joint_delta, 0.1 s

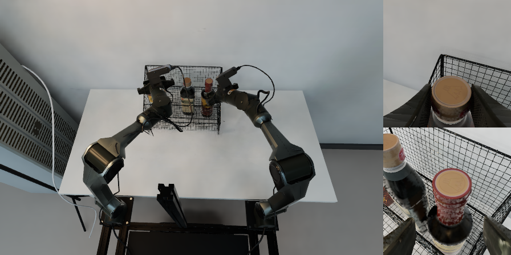R joints 19 92 -75 30 25 -39, 440 -90 253, 66 47 -58, 59 -81 1, 64. L joints -36 101 -83 76 51 -96, 477 157 289, 89 31 -34, 33 -94 1, 35. Camera -139 -31 982, 48 3 -87, 2 -100 -2

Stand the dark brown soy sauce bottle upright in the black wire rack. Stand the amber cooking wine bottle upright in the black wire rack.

R486426559492506522501 L496496504519488482484
